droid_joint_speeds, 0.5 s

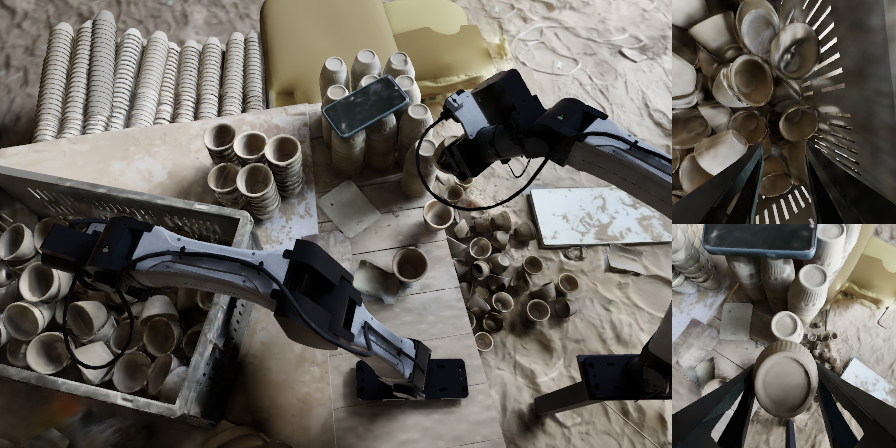R joints 42 110 101 -47 0 2, 371 123 178, 42 37 -83, 64 -76 -2, 62. L joints 76 120 117 -69 23 8, 176 651 164, 44 18 -88, 83 -46 32, 44. Camera -140 333 914, 45 1 -89, -1 -100 -2

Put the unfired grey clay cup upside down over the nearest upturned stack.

[0.00, 0.01, 0.01, -0.01, 0.00, 0.00, 0.39, 0.00, 0.01, 0.02, -0.02, 0.01, 0.00, 0.67]
